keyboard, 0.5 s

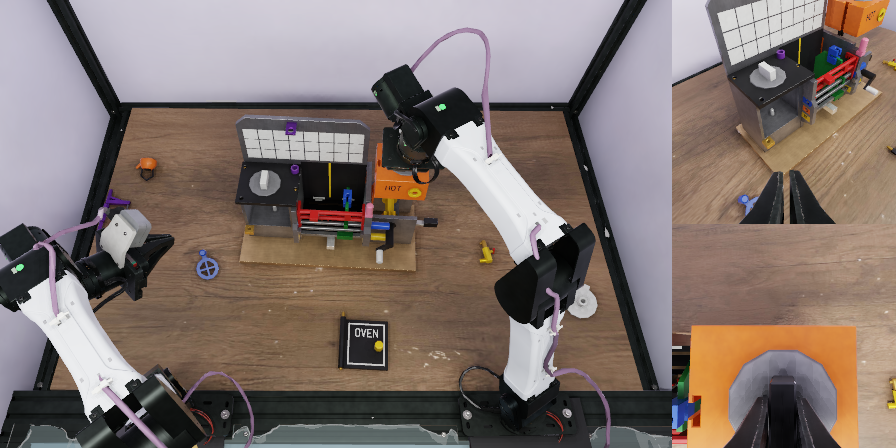R 132 729 573, 5 89 46, 100 -2 -6, 12. L -263 712 391, 65 38 66, 72 0 -70, 3. Camera 979, 1 86 51, 100 -1 0

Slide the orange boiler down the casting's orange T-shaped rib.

R> a2 f11 s2 k1 x12 L> x1
